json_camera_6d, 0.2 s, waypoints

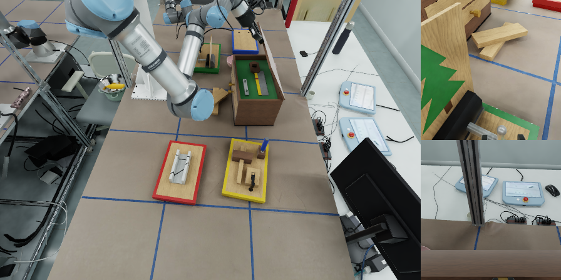R 248 -490 1055, 63 43 64, 1 82 -57, 14. L -88 -618 1505, 24 95 20, -93 29 -22, 36. Camera 1006, 1 -57 -82
{"right": {"position": [0.248, -0.490, 1.055], "rotation": [0.775, -0.370, -0.513, 0.014, 0.822, -0.570], "gripper": 0.014}, "left": {"position": [-0.088, -0.618, 1.505], "rotation": [0.265, 0.135, -0.955, -0.933, 0.286, -0.218], "gripper": 0.036}}

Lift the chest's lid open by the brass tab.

{"right": {"position": [0.266, -0.496, 1.047], "rotation": [0.773, -0.371, -0.514, 0.016, 0.822, -0.569], "gripper": 0.000}, "left": {"position": [-0.088, -0.618, 1.505], "rotation": [0.264, 0.134, -0.955, -0.933, 0.285, -0.218], "gripper": 0.036}}
